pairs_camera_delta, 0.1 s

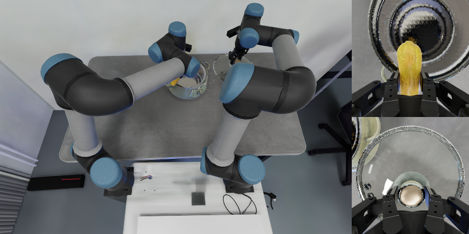R 337 -318 1055, 0 48 88, 84 -47 25, 43. L 9 -239 1054, 1 47 88, 92 35 -20, 31. Camera 998, -1 -48 -88

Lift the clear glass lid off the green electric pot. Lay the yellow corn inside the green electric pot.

R: position x=+22 y=-1 z=+1 rotation rx=+0.1 ry=+0.1 rz=+0.1 grip=-40 | L: position x=+18 y=-14 z=+8 rotation rx=-0.5 ry=+1.9 rz=+3.5 grip=-31
